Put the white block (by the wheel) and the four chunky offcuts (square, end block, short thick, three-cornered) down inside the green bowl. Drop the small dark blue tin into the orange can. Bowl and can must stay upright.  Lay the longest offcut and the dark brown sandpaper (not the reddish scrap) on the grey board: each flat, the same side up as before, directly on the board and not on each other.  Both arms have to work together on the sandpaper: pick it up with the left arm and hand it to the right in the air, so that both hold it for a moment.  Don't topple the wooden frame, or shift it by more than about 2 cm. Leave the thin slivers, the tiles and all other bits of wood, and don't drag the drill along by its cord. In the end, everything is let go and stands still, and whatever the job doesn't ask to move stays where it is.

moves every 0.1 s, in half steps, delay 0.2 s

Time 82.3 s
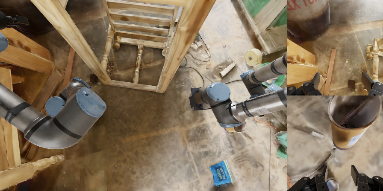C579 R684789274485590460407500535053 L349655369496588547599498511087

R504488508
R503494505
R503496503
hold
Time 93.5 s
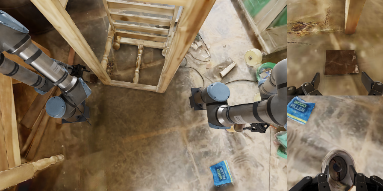C579 R668768251467591473437500577047 L383798350553585498497500400087

L519524500
L513516500
L506508500500500500460
L504504501500500500460
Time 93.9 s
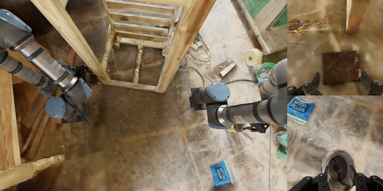C579 R668768251467591473437500577047 L386803350553585498497500400087

L502502501500500500460
hold
L501500503500500500460
L500500500
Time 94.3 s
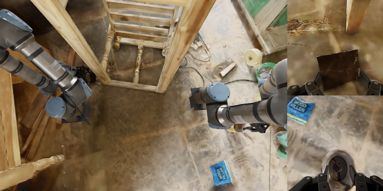C579 R668768251467591473437500577047 L387804349553585498497500400081

L500500500500500500504
L496490499
L494482500
L492472499
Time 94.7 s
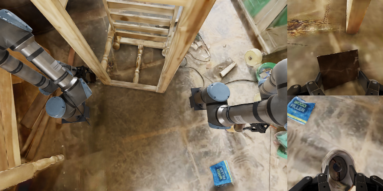C579 R668768251467591473437500577047 L387804349553585498497500400078

L492474498500500500505
L494478500
L496486499
L498492499
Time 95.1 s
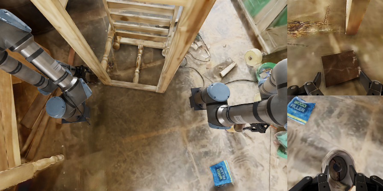C579 R668768251467591473437500577047 L386801349553585498497500400083

L498496499
hold
hold
hold
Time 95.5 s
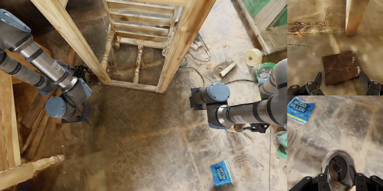C579 R668768251467591473437500577047 L386800349553585499497500400080

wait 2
L494484500500498500507
L485470500500494500507
L483470494500478500507
L482474490500462500507
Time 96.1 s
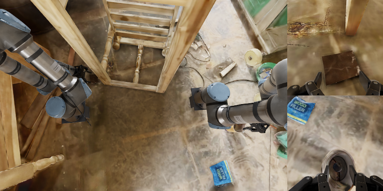C579 R668768251467591473437500577047 L385800349553585499497500400080

L485484489500458500500
L489490490500460500500
L494496492501472498500
L497498495501482498500
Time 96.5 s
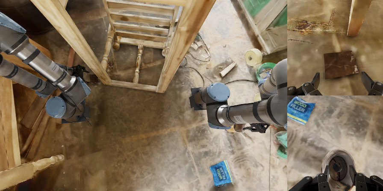C579 R668768251467591473437500577047 L383796348552585504507500400087

L499500497501490498500
hold
hold
hold
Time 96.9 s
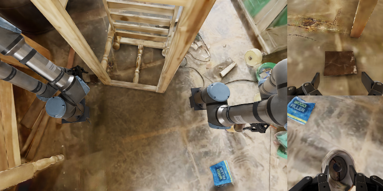C579 R668768251467591473437500577047 L382796347552585510518500402087

hold
hold
hold
hold
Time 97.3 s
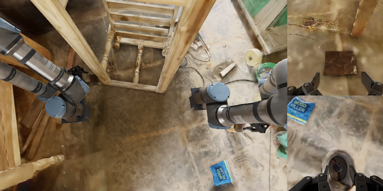C579 R668768251467591473437500577047 L382796347552585511520500402087

L502502501
hold
L502504501
L502506501
L502506501
L503508499
L504508499
L504508499
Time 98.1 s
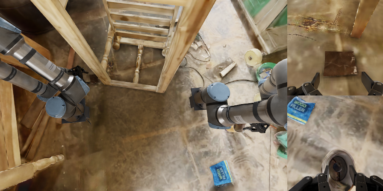C579 R668768251467591473437500577047 L383797347552585510519500402087

L504508501
L504506501
L502506501
L502506501
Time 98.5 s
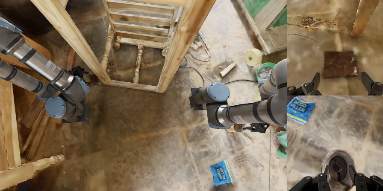C579 R668768251467591473437500577047 L383798347552585510519500402087

L502506501
L504506501
L504506501
L504506501
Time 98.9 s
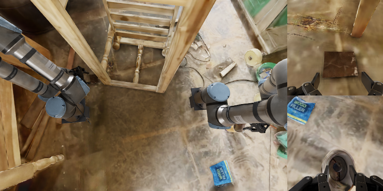C579 R668768251467591473437500577047 L384798347552585510519500402087

L504508501
L504508501
L504508501
L502506501
